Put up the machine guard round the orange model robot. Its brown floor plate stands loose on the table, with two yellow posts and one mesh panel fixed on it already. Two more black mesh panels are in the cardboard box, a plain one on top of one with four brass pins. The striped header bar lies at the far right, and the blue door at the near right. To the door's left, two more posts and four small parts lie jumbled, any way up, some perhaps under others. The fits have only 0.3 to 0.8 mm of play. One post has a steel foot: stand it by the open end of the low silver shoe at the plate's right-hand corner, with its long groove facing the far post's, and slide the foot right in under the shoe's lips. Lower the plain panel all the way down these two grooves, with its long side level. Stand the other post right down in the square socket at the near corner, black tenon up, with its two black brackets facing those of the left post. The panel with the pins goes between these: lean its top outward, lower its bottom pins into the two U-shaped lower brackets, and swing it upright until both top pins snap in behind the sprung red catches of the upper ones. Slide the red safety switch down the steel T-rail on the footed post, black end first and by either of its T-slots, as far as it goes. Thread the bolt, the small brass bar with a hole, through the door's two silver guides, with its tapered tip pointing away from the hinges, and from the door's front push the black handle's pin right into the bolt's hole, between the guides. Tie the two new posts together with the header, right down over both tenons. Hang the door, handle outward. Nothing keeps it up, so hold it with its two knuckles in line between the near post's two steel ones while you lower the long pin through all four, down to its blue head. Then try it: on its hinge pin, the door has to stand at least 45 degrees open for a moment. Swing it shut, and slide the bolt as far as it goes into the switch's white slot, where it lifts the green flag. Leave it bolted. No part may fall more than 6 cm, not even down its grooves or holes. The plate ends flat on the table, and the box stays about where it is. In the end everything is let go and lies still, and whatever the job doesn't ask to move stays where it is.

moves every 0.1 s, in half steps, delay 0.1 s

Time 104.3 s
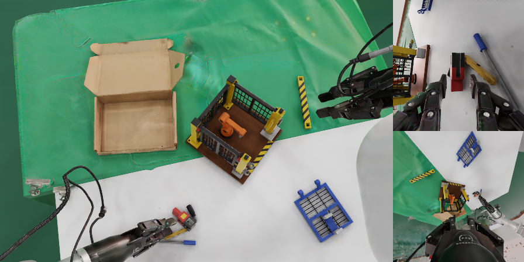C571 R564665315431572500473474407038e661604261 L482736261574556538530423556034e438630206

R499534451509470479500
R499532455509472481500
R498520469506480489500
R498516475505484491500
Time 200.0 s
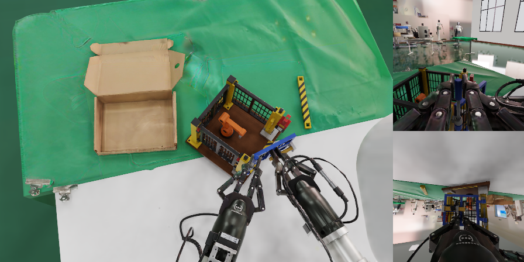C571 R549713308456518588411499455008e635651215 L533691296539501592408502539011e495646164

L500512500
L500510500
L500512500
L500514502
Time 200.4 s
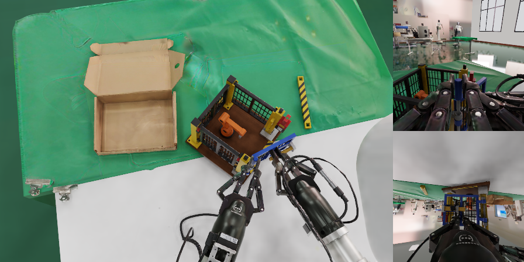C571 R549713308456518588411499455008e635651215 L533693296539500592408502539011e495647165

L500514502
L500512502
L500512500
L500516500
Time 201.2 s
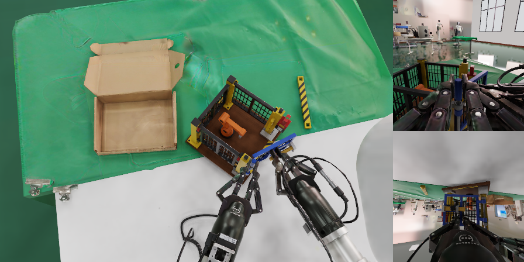C571 R550713309456518588411499455008e635651215 L533698296539500592408502539011e495650169

L500510500
L500512500
L500510502
L500506502
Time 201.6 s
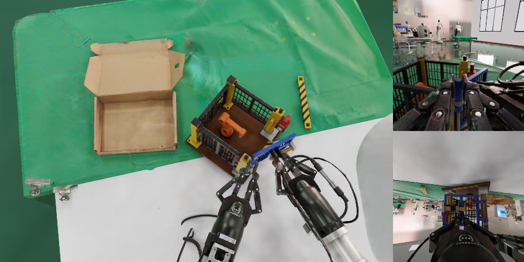C571 R550713309456518588411499455008e635651215 L533700296539500592408502539011e495651170

L500506500
L500506500
L500506502
L500506502
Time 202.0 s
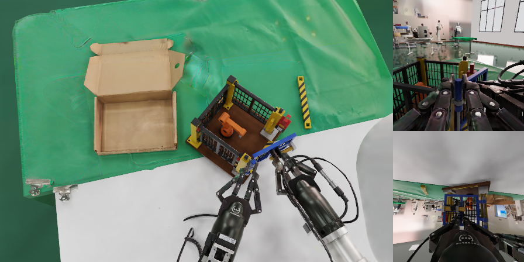C571 R550713309456518588411499455008e635651215 L534700296539500592408502539011e495651170

L500506500
L500506500
L500506500
L500506500
L500506500
R500502500500500500514 L500506500498500502514
R500502500500500500507 L500506500498500502506
R500502500500500500505 L498504500
R506502503
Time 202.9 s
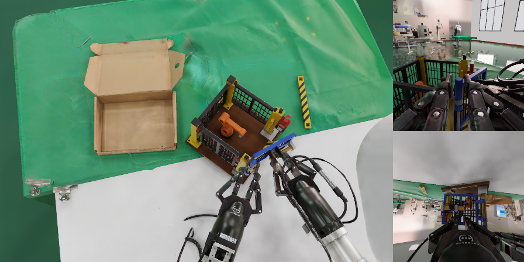C571 R549713308455518588411499455016e635651215 L534701297539501592408502539018e495651170

R504502501
R504502501
R504502501
R509500491 L496502489
R513498482 L491502480
R519494464 L483502463
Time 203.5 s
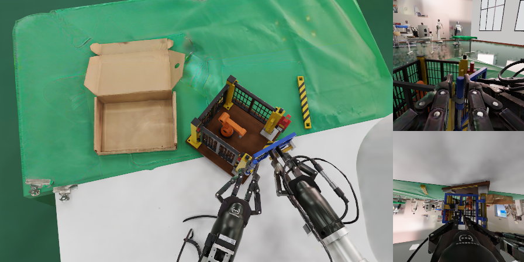C571 R550713307456518588410499455015e636650214 L533701295539501592408502539017e494650169

R525490455 L479498452
R538488475499506496524 L467506447494502499500
R546486501499510492524 L457512447488502498500
R535486509499508494517 L466506467492502499500
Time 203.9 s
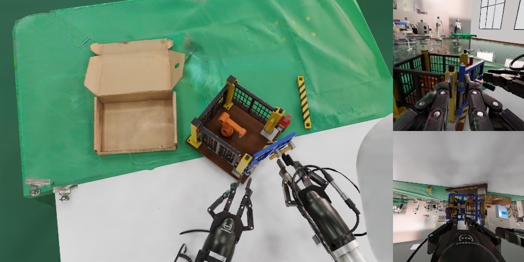C571 R556711302459519589409501458028e639647211 L527702286540504592408504540017e491647165

R537488522499510494505 L466510471490504499500
R547484539499514492500 L454514467486504498500e471476480
R554478548499516490500 L445520460482504497500e467470477
R532484529499508494500 L465508477490502499500
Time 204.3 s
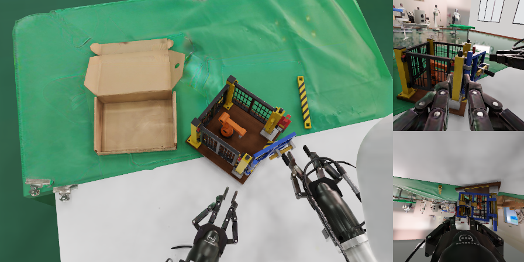C571 R566707310469522593406507467039e642645208 L517706278542513590410511541017e483641160

R532484529499508494500 L467510477490504501500
R547486539498514490500 L458514468486506498500
R554476548499516490500 L445520462482506499500
R532484531501510494500 L467510475490504499500
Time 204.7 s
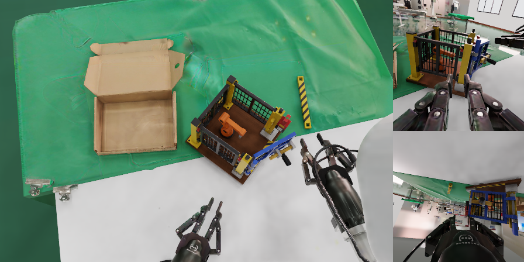C571 R573705316477525594404512474039e643644207 L510709272545521587411516542017e477637158

R534484531501510494500 L467510475490502499500e483484493
R545484541497514492500 L456514467484504498500e475478494
R551474550499516490500 L443518463482504499500
R530480531501510494500 L465508477490504499500
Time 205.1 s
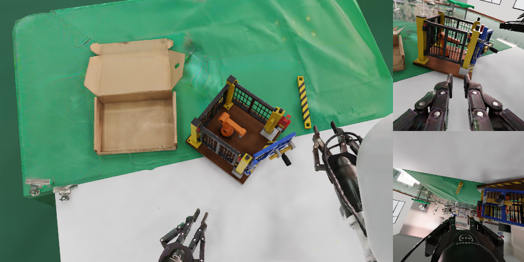C571 R582702323487527595403518482039e643644207 L501713266547529583412522542017e470632157

R534484531499510496500 L465508477490502501500
R546486541497514492500 L449510472484502502500
R553476552499516490500 L438514469481502503500
R556484547495518491500 L437510475483502506500
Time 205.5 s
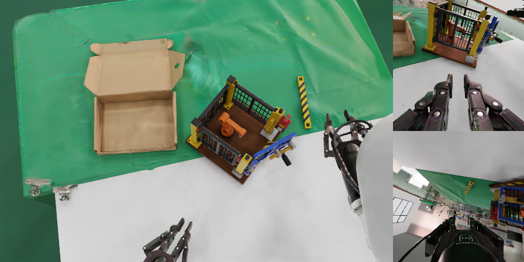C571 R592700332499530595403525491039e641646208 L489716260548540578412526540017e462624157

R558488543493520493500 L434510478481500507500
R556488543493520493500 L432506480481500507500
R532488529496510497500 L464502487489500504500e488480498
R534494527494510497500e496506524 L463502489489500504500e492480497
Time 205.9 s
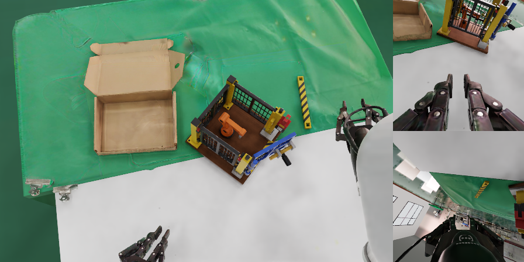C571 R601700338511535593404529501039e638648211 L478718256546551573411527537017e454617159

R552506530489516494500 L445500488485498506500
R561496539491520493500 L429504486482498512500
R534494527494512497500 L461502490489500506500
R529502524492512499500 L462496496489498506500
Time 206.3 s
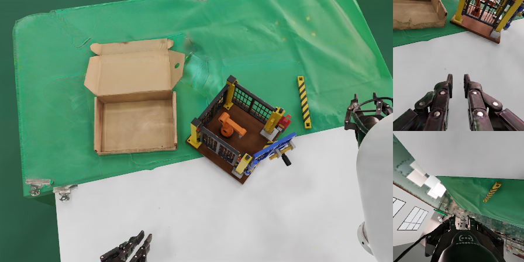C571 R611701343522541588406533508039e636651217 L466719254542560568409526532017e450610160

R538516528484516498500 L443494502484496510500
R538510532486514498500 L443492504486498512500
R524514530486512502500 L451484517488494512500
R513530524481512505500 L453476533488490514500
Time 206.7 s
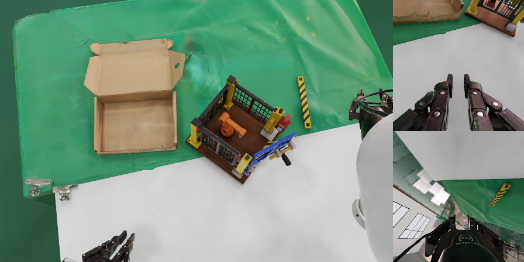C571 R618706348531553579407535513039e632653226 L453718255532571562406521525017e443600164

R506526525483510506500 L462472537490494513500
R496536526478508509500 L487478547490494513500
R484550524474508514500 L501484561489492517500
R491524523487506508500 L518486541495498509500
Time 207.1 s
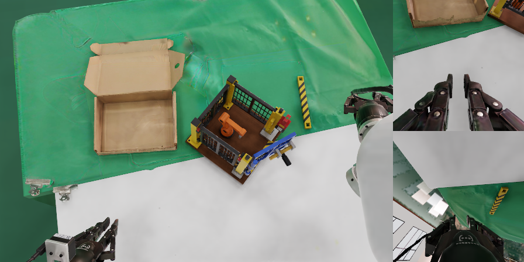C571 R616716351530568567405530512039e627654237 L446714266519579559402512515017e437591171

R483518520491502507500 L540498532497500506500
R466536513486498512500 L547510539497496508500
R459536518488498514500 L563508550499500506500
R455532520490496515500 L562510546499500504500
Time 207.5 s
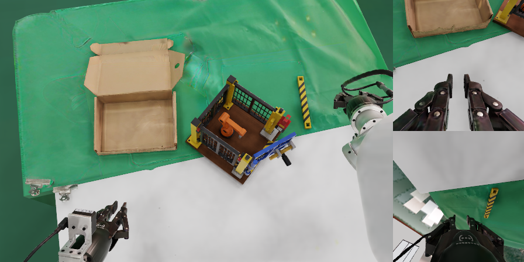C571 R610722354525575561404524510039e623654244 L452714273513581558401507513017e432588181

R445534518489494517500 L562510546497498506500
R444532520491492517500 L564512544497498506500
R465518515495496509500 L549506525
R470518512495496507500 L530504515498502500500
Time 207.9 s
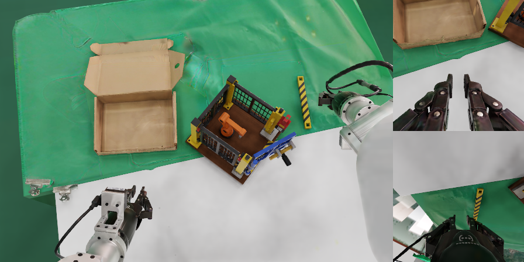C571 R600729357514581557401514504039e620653249 L462716282509581557401503511017e427591198

R458524512494494511500 L518506513498498502500
R460524512494496511500 L523500520
R468520511495496509500 L522502513500500502500
R472516510497496508500 L517502509e498502538
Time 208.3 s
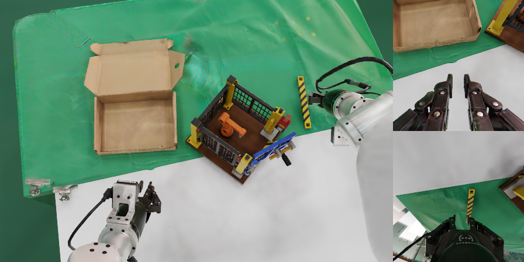C571 R591734358505585553400506500039e618652253 L466717286506582557400501510017e426593205

R487506508 L514502502
R487506504497500504500 L504498503
R485508506497498504500
R485506506497498504500
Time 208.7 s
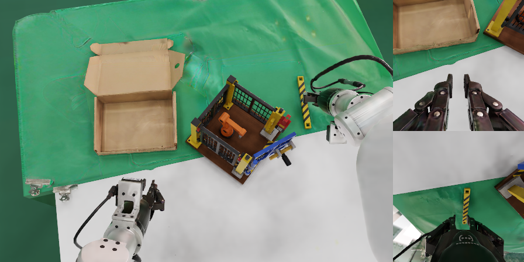C571 R588736360502586551400503499039e616652255 L467717287506582557400501510017e426593209

R489506504
R489504504499498504500
R489504504
R495504505500500502500
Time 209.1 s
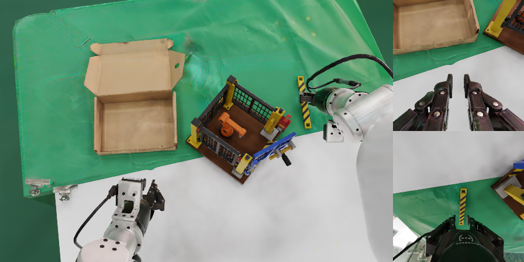C571 R585737360499586550400501498039e616652256 L467717287506582557401501510017e426593209

R493504505500500502500
R492502503 Le500494512
R496500501 Le500494512
hold
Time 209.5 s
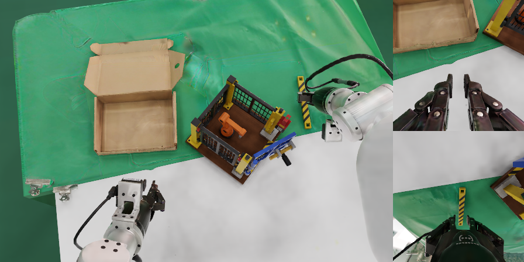C571 R584738360499587550400500498039e615651257 L468717286507582556401501510017e426592209

hold
hold
hold
hold
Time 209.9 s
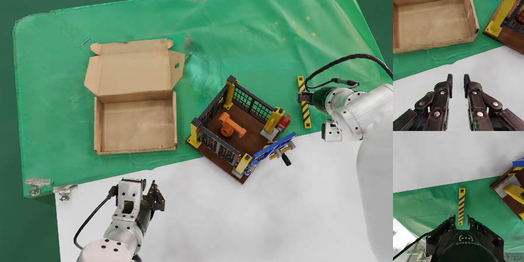C571 R584738360499586550400500498039e615651257 L467717286507582556400501510017e426592210

hold
hold
hold
R500502502
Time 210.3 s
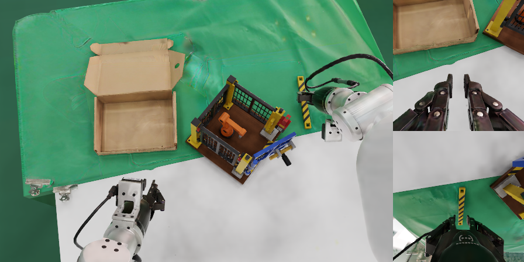C571 R584738360499586550400500498039e615651257 L467717286507582557401501510017e426592210

R499506504
R499508506
R499510504
R499510504
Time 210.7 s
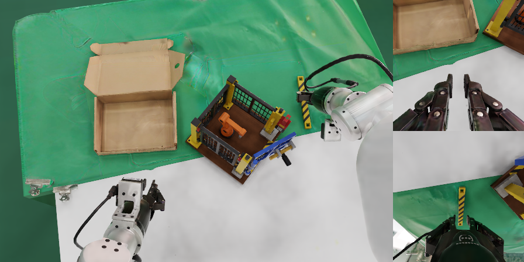C571 R584739361499586550400500498039e614651257 L468717286507582557401501510017e426592210

R499506504
R499506504498498500500
R499508506
R501508506
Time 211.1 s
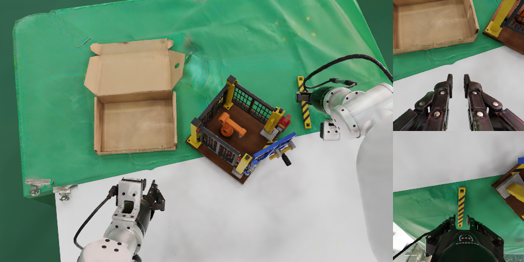C571 R584741362498587550400499497039e614651258 L468717286507582557401501510017e426592210

R499506504
R499506504
R499508504
R499510504
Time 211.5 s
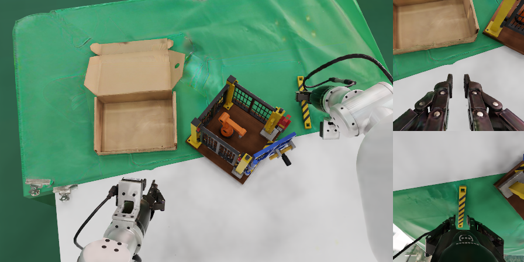C571 R584742363498587550400500497039e613651259 L468717286507582557401501510017e426592210

R500508502
R497506504
R497508506
R499508506
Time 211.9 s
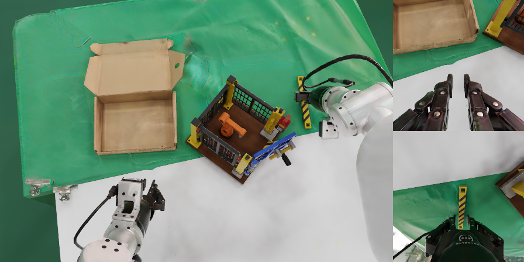C571 R584744364498587549400499497039e612650260 L468717286507582557401501510017e426592210

R500506502
R500506502
R498502502500500500461
R500500500500500500461
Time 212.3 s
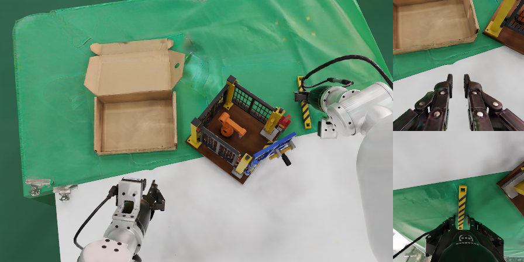C571 R584745364498587549400499497033e612650260 L468717286507582557401501510017e426592210

R500500500500500500472
R500500500500500500482
R500500500500500500482
R500500500500500500482
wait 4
R502486500
R502470500
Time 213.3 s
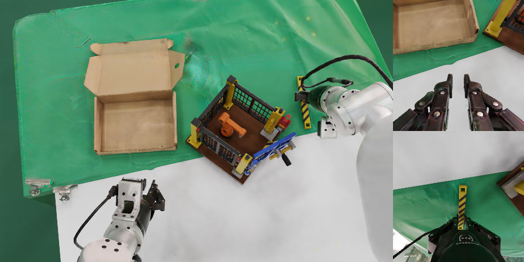C571 R584744364498587549400499497018e612650260 L468717286507582557401501510017e426592210

R502446502
R502430500
R501420504
R503418507
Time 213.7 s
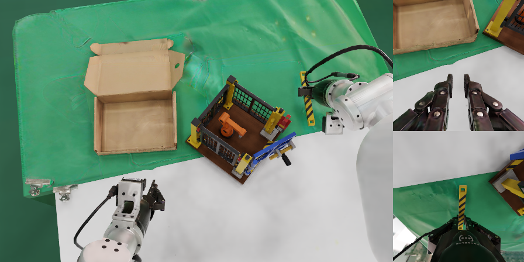C571 R584734363498587549400500497018e614649261 L468717286507582557401501510017e426592210

R498416516506498499490
R493416521510498499490
R483416536516496500490
R476416551522492499490
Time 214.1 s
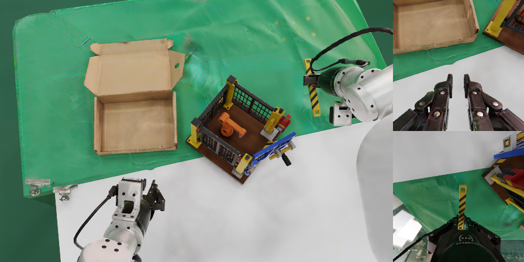C571 R581716367497584554400500495018e616648263 L468717286507582557401501510017e426592210

R466416564527490498490
R461416571531490498490
R453414572532488501490
R451416570532488501490e501492510
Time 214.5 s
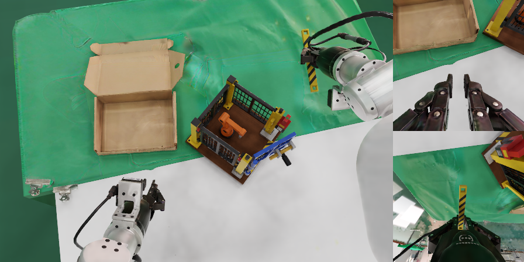C571 R575701379494573568401502489018e616647264 L468717286507582557401501510017e426592210

R455418570533488499490
R459418571531488498490
R460420569531490498490
R455416570533488499490
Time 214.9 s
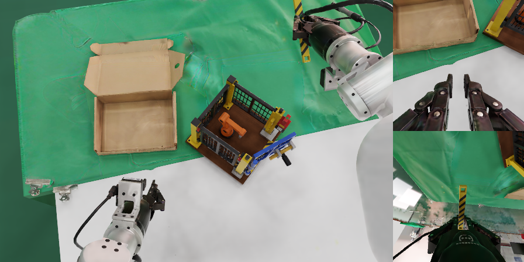C571 R566683394488556582402506482018e615645267 L468717286507582557401501510017e426592210

R452422566530488500490
R458422567531490498490
R446424549529486498490
R436428533527482498490
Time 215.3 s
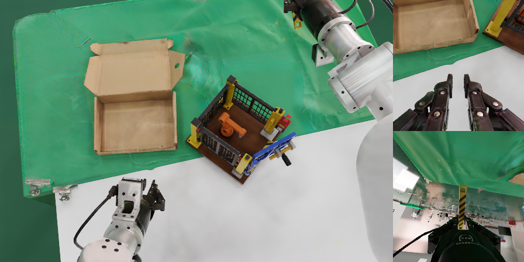C571 R557666408481536591404511475018e611644270 L468717286507582557401501510017e426592210

R424434509525476496490
R415440489523472493490
R426450481519476495490
R438458481517480496490
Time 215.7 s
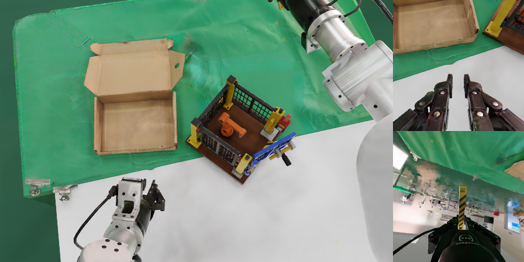C571 R539652408464519591410520460018e612642271 L468717286507582557401501510017e426592210

R440462479517480496490
R463476489511488496490
R465476489509488495490
R450468485513484496490
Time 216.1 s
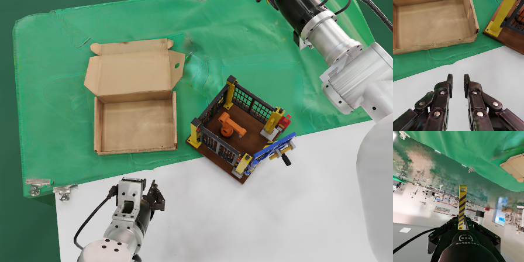C571 R529646405454513588416525452018e613641273 L468717286507582557401501510017e426592210

R442460481515480494490
R463478489509488495490
R465474491511488496490
R450470485515484496490
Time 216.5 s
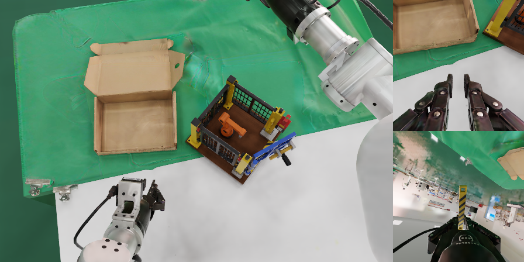C571 R519640401445507583422531446018e614638276 L468717286507582557401501510017e426592210

R440460481515480496490
R461476488509488495490
R463474489511488496490
R450472483513484494490
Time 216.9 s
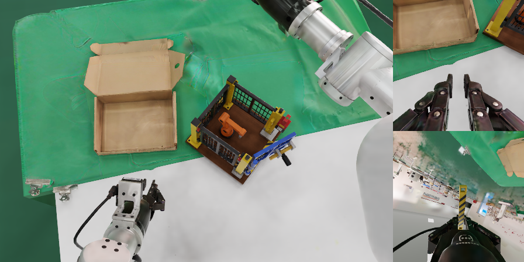C571 R510635398437502577428537441018e614634279 L468717286507582557401501510017e426592210

R440464479515480494490
R462476486510488498490
R465490477509484495490
R451494460510476489490
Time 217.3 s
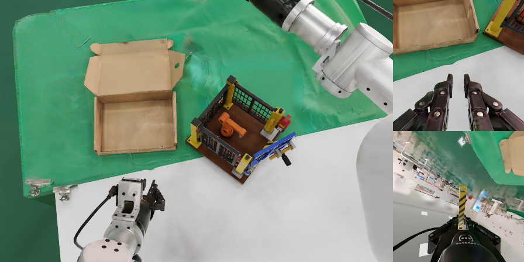C571 R499630393427498568438544435018e613629283 L468717286507582557401501510017e426592210

R464494470510482489490
R475508464508482489490
R475528448504478486490
R481528453504480486490
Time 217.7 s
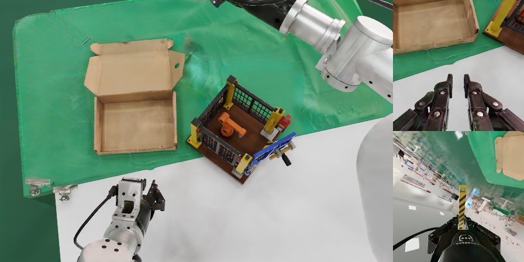C571 R493630386418500558450551430018e615623286 L468717286507582557401501510017e426592210

R481530453504480484490
R482534447504478484490
R483532449504480484490
R483536449502480484490
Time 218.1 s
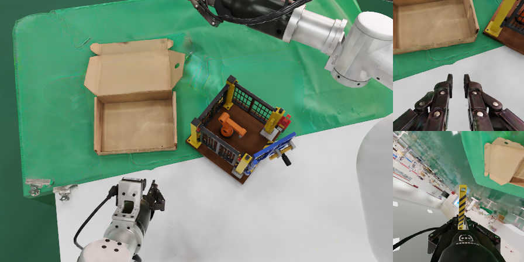C571 R488638373410509543469557424018e617617289 L468717286507582557401501510017e426592210

R482536445502478484490e497488506
R483534449504480484490e495496503
R481526451502480488490
R476530442502478486490
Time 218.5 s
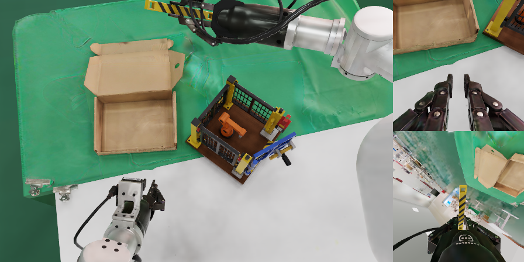C571 R484645362406518529487560421018e616614290 L468717286507582557401501510017e426592210

R479532448504480486490
R480534444504478486490e479498505
R478536442502478484490e475500504
R479526450500480488490
